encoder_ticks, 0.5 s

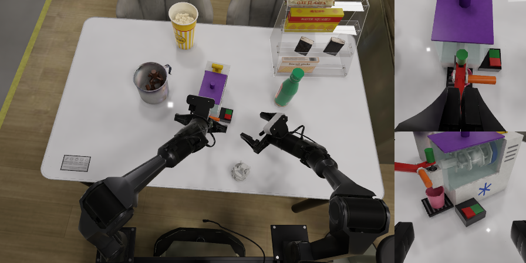R joints -1 99 -47 -76 -49 47, 388 -141 141, 58 70 -42, 77 -64 -1, 89. L joints -45 107 -85 32 44 -54, 389 33 180, 63 -13 -76, -20 -98 0, 0. Camera 13 40 978, 38 1 -92, 6 -100 1
2032,3173,1517,1185,1492,2582,89,1540,3262,1082,2416,2544,1439,0

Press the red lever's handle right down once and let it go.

2032,3173,1517,1185,1492,2582,90,1542,3271,1133,2451,2478,1392,0
